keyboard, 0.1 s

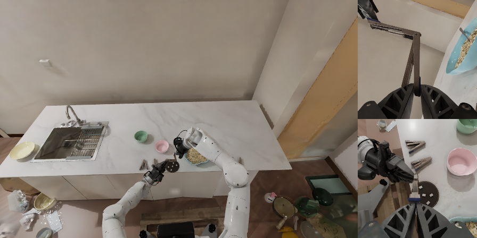R -34 999 641, -47 88 10, 20 0 98, 0. L -113 1124 651, 66 -23 71, 41 91 -10, 8. Camera 1250, -1 72 69, 100 2 0

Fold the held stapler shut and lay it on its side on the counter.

R> a12 f5 w3 L> x8
